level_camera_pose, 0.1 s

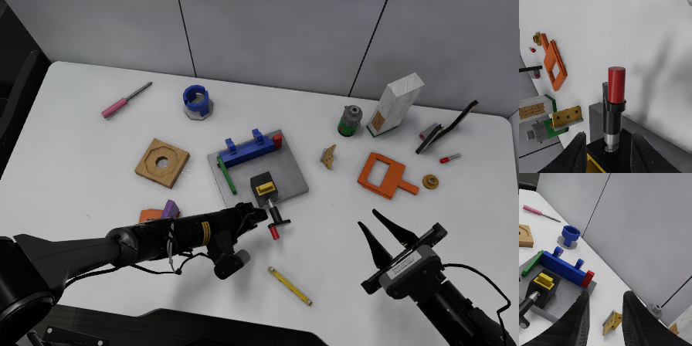R 176 603 165, -52 20 83, 73 -40 55, 21. L -6 775 220, 73 61 33, -56 80 -22, 29. Camera 870, 0 92 38, 100 0 0
R544651291448520583573460555021 L498694305573561533444580478029

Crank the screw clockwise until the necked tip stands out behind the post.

L500693300558574534431567472030
